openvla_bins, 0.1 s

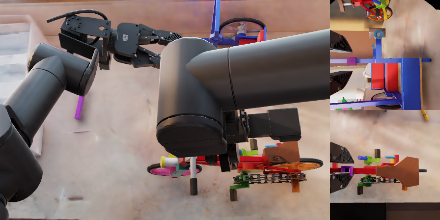R 136 98 724, 30 31 90, 2 95 -33, 18. L 42 -130 818, 98 14 17, 9 -95 30, 38. Camera 909, -6 -33 -94

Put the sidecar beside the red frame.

128 128 128 128 128 128 0 128 128 128 128 128 128 90
